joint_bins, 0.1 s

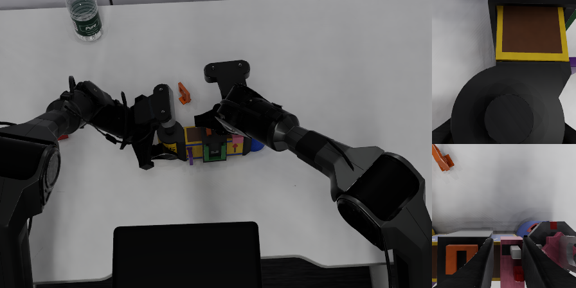R joints 44 114 -84 -22 50 50, 376 -44 102, 43 1 -90, 7 -100 2, 23. L joints -14 122 -71 -54 46 111, 370 79 28, 4 -61 -79, -100 -6 -1, 49. Camera -193 17 1144, 45 -2 -89, -5 -100 0

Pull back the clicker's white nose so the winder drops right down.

128 128 128 128 127 128 61 128 128 128 128 128 128 94
